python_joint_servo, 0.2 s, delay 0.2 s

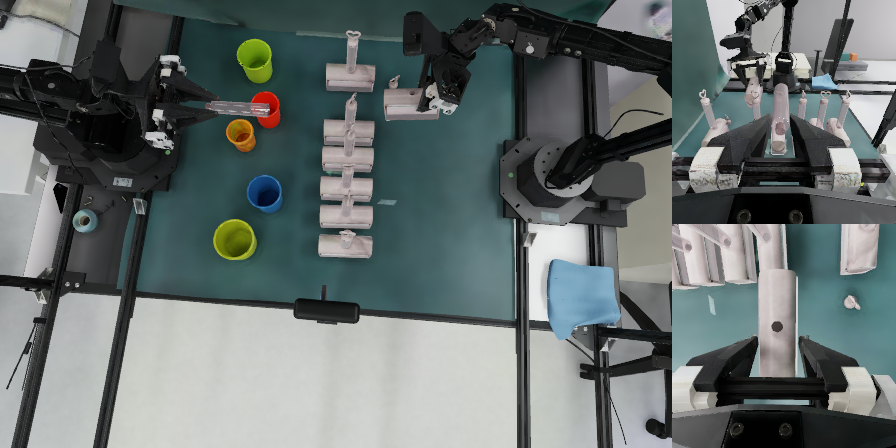R joints -29 -13 34 19 57 -36, 109 -157 150, -14 34 -93, 99 -2 -16, 45. L joints -1 -71 78 -7 -8 6, 0 220 263, 0 -100 0, -100 0 2, 19. Camera -315 -9 901, 20 1 -98, 8 -100 1
right.servo_j([-0.514, -0.219, 0.586, 0.339, 0.992, -0.630])
right.gripper.move(0.045)
left.servo_j([-0.011, -1.234, 1.366, -0.122, -0.140, 0.111])
left.gripper.move(0.019)

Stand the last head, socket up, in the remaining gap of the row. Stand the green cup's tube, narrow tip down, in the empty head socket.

right.servo_j([-0.486, -0.080, 0.545, 0.379, 0.749, -0.735])
right.gripper.move(0.000)
left.gripper.move(0.000)
